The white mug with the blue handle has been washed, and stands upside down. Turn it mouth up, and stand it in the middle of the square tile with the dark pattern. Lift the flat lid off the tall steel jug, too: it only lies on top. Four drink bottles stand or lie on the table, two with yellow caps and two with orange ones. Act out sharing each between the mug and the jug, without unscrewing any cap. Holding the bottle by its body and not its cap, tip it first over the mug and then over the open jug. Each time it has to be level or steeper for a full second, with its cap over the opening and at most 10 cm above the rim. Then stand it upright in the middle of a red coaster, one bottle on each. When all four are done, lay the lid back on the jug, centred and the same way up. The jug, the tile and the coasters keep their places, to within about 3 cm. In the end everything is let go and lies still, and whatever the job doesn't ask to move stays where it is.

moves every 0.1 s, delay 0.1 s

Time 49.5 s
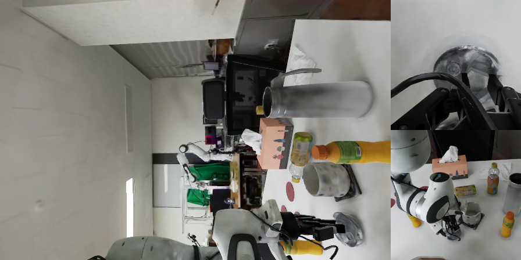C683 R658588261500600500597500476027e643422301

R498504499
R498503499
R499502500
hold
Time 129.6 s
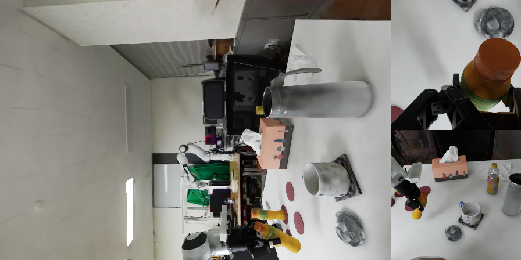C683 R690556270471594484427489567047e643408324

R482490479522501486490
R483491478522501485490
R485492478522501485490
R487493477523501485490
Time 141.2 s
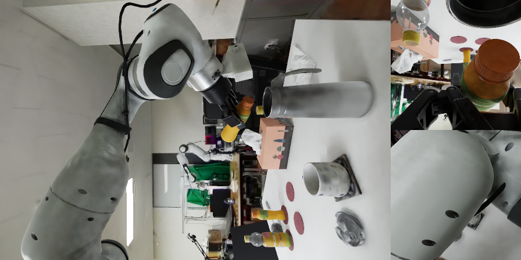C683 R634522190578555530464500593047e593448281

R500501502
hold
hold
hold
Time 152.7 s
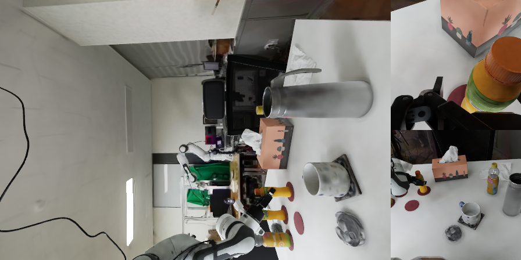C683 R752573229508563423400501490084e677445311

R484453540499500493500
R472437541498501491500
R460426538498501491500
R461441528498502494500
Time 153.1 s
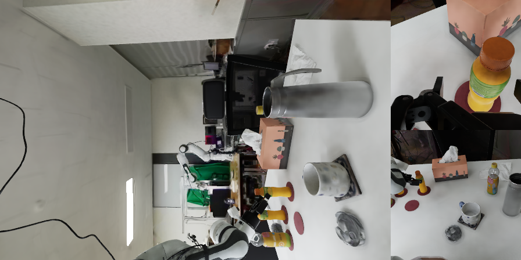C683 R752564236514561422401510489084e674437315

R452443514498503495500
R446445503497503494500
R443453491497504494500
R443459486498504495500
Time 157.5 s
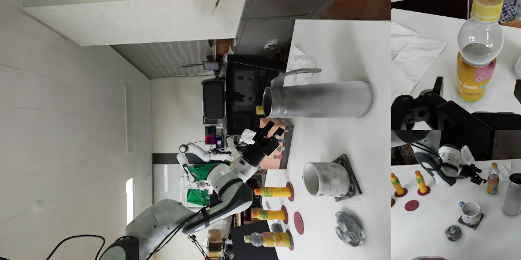C683 R665561178451556433421503561084e655442292

R495504502504503503500
R496503503503503502500
R497502504503502502500
R497501504503502502500
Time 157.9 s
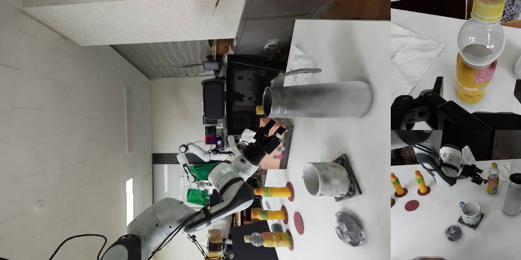C683 R664562177450556434421503562084e655443292

R497501504503502502500
R497501504503502502500
R498501502
hold
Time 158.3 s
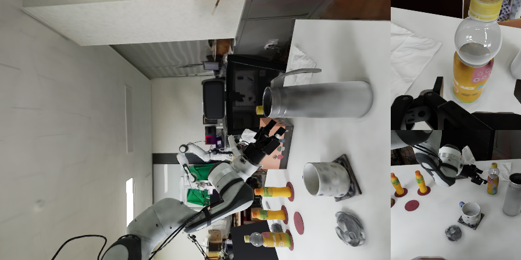C683 R664562178449557436422501563084e655443292

hold
hold
hold
hold
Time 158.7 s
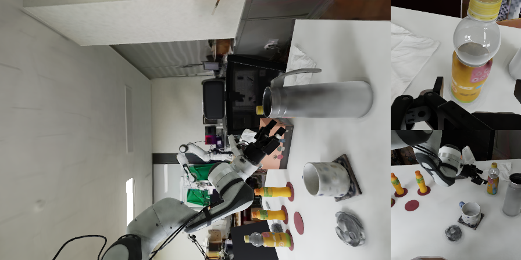C683 R663562178448557437423499563084e655443292

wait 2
R494507490
R489512482
R485516477
R485519476
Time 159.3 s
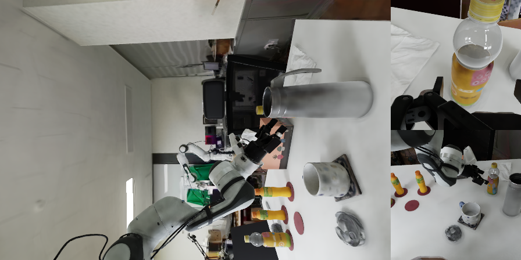C683 R661563176447557437423499564084e655445290

R489518479
R494515482
R497511485
R498508487
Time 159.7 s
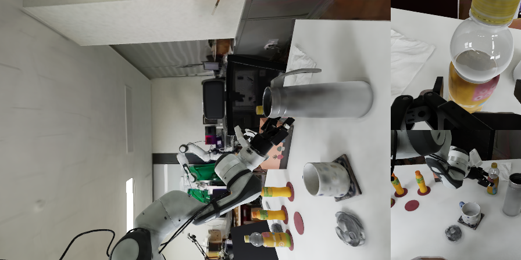C683 R657568171446557438424499565084e653450287

R499507489
R498506490
R498506490
R497506490
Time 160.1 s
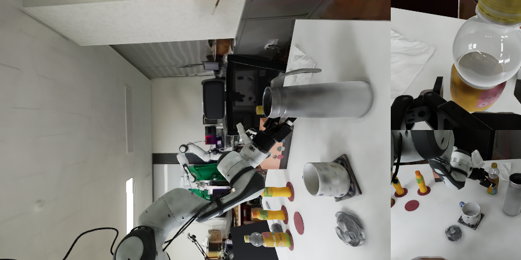C683 R655570168446557438424499565084e652453285

R499504491
R500503493
R502501495
R502501496
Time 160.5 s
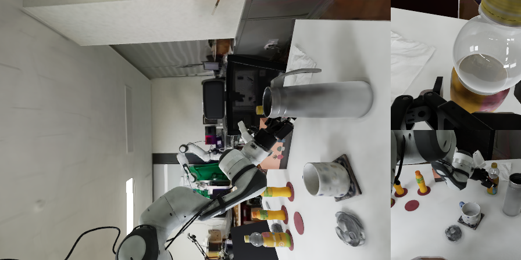C683 R654571167446557438424499565084e652455284

R502500497
R502500497
R501500497
R501500498
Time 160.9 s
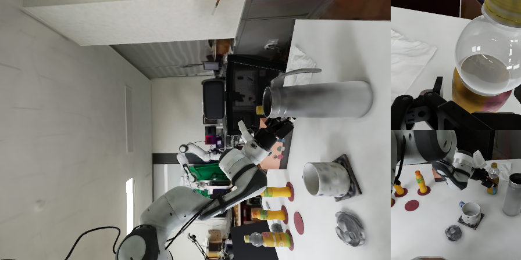C683 R655572166447558438423499564084e652455284

hold
R502499500
R502499500
hold
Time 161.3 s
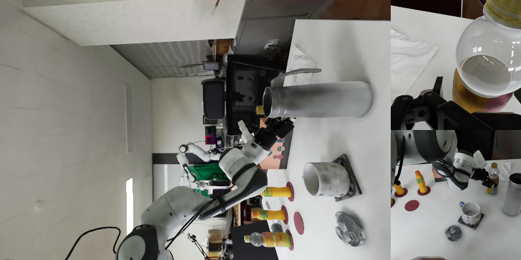C683 R655572166448558437423499563084e652455284

hold
hold
hold
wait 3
R500500500499500500460
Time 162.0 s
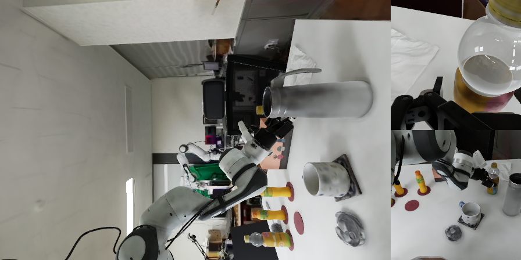C683 R655572166448557437422499563084e652455284

R500500500499500499460
R500500501499501499460
R500500501500501499460
R499500501500501499460
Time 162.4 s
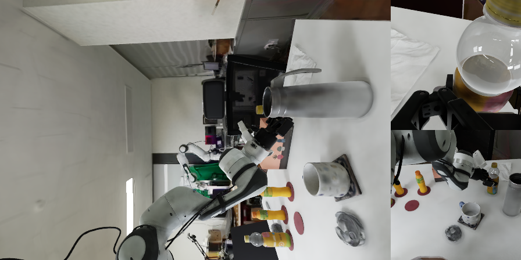C683 R655571166448557436422499563061e652455284

R499500501500501500460
R499500501500501499460
hold
hold
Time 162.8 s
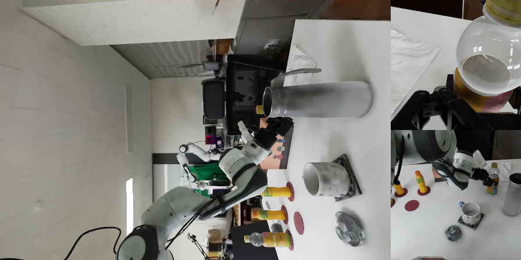C683 R655571166448557436422500563061e652455284

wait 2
R500491506
R500481510502501498490
R502474522507505494490
R505467533511508489490
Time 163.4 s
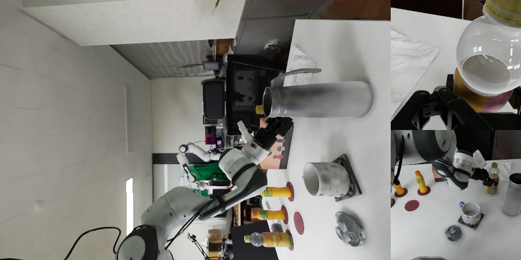C683 R655571166448557437423501564061e652454285

R507465540516510485490
R507465543519510483490
R506467544520510483490
R506471545520509482490
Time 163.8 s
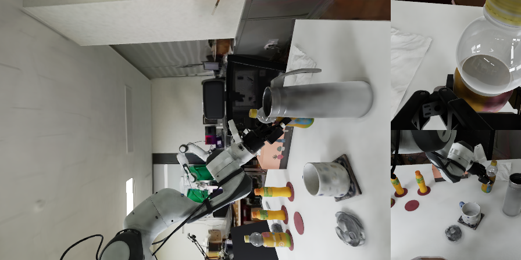C683 R658564174452572450432504573061e647444287

R506473546519509483490
R507474547519509483490
R507474548519508483490
R508473549520508482490
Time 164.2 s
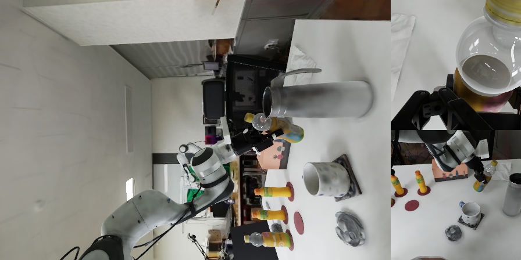C683 R661559184463588469442504581061e638434289

R508472549519507482490
R508472549519507482490
R508472550518507482490
R508473550518507481490
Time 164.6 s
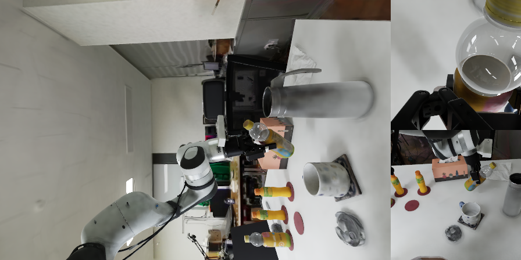C683 R664554195479597489452499588061e630428291

R509475550517506480490
R508476550517506480490
R508478550516506480490
R509479549516506479490
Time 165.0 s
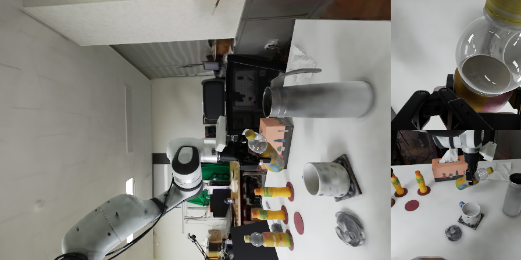C683 R667549207500600507460493592061e623423294

R510483547515506479490
R511485546514506479490
R512489542513507478490
R513492540513507478490
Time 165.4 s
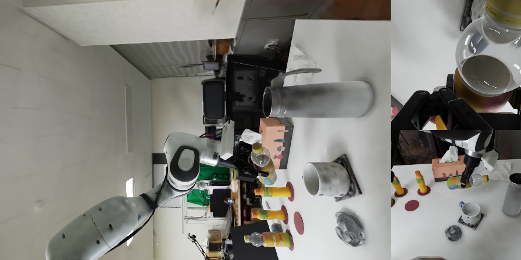C683 R670548218522595521468487594061e616420296

R514496535512508477490
R515499531511508477490
R517503524511509476490
R519507519510510476490
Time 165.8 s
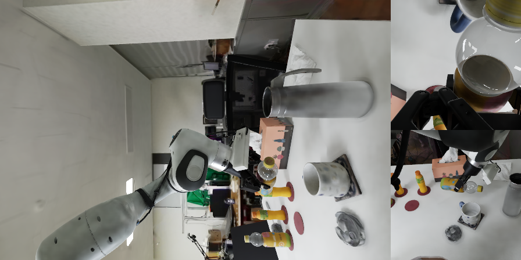C683 R673549228544585529475481595060e609420297

R516504511507507481490
R516505507505507483490
R517503503504507484490
R516501502503506485490
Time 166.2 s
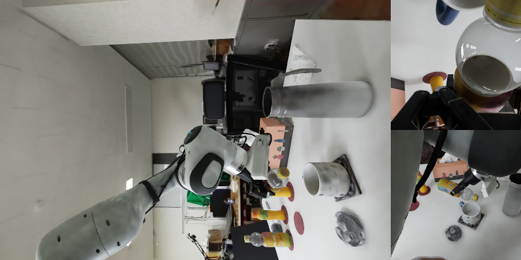C683 R675552232560574532481475595060e603424294

R514501501501505488490
R513501501500504490490
R512501500499504491490
R512499501499503491490
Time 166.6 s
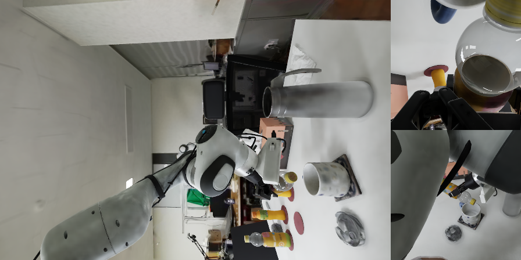C683 R677555233567567531484472595060e599428291

R510496500498502491490
R508492499498501491490
R507490498498501491490
R506488498498501491490
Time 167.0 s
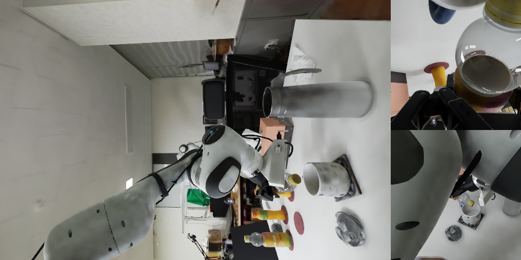C683 R678556234570564530485472595060e597430290

R507488499498500492490
R507489500498500493490
R508489500498500494490
R508489501498499494490
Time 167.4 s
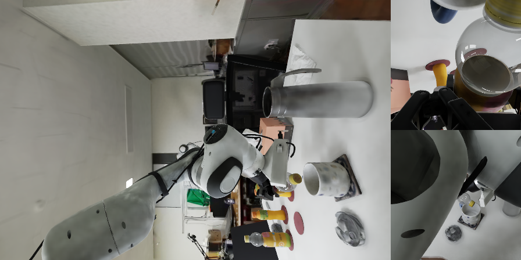C683 R678556233572563529485473595060e596431290

R507489501498499495490
R505491501499499496490
R502494501
R500497501
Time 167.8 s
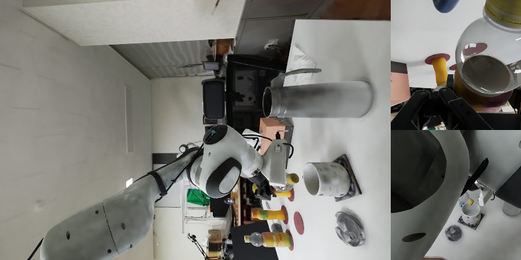C683 R679554233574560529483475595060e596431291

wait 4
R498501496499500504490
R496503491498499509490
R493507486496498516490
R490510481494497524490
